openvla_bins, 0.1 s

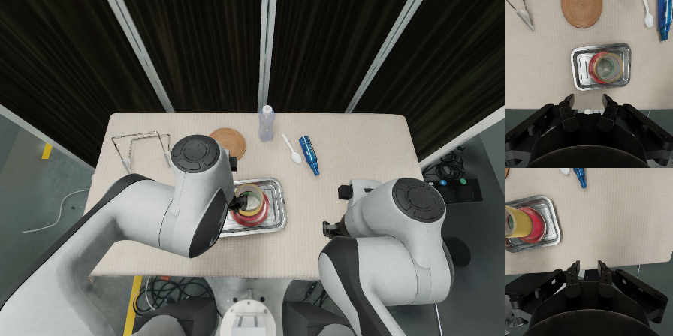R 228 172 652, -1 39 92, 100 8 -3, 38. L -79 108 661, 1 40 92, 100 0 -1, 60. Camera 858, 0 -39 -92

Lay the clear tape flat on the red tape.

done
